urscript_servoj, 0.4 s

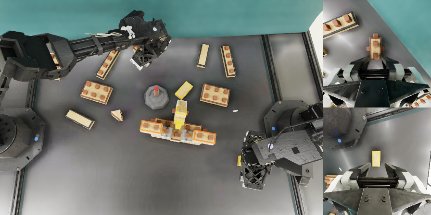R joints 20 -7 48 10 62 -152, -104 -283 50, -7 -26 -96, -97 23 1, 50. L joints 27 47 -29 15 79 -111, 287 21 15, 17 20 -96, 71 -70 -2, 31. Camera -120 -7 704, 29 -2 -96, -3 -100 1
servoj([0.3562, -0.1185, 0.8379, 0.1762, 1.0805, -2.6567]) # right
rq_move(45) # right
servoj([0.4733, 0.8128, -0.5081, 0.2535, 1.3727, -1.9454]) # left
rq_move(126) # left

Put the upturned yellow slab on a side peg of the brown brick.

servoj([0.3511, -0.0771, 0.9000, 0.1850, 0.9858, -2.6537]) # right
rq_move(43) # right
servoj([0.4698, 0.8126, -0.5007, 0.2537, 1.3664, -1.9511]) # left
rq_move(255) # left
